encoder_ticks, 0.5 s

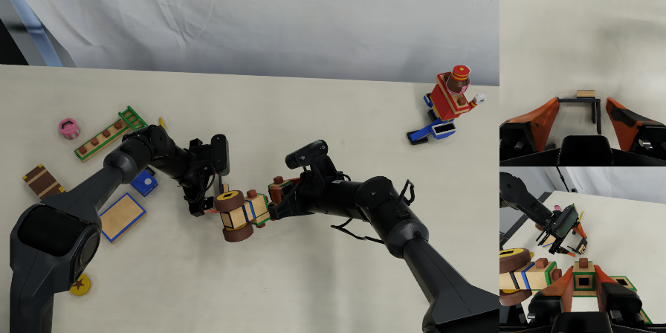R joints 8 98 -57 63 36 -64, 360 -83 167, 37 62 -69, 61 -73 -32, 31. L joints -22 129 -91 -38 51 88, 415 47 43, 4 -49 -87, -99 -11 2, 84. Camera -17 -42 989, 46 2 -89, 4 -100 0
2139,3167,1396,2762,2456,1322,31,1800,3519,1012,1612,2633,3044,84

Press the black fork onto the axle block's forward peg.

2139,3167,1396,2762,2456,1322,0,1789,3537,1014,1601,2597,3055,83
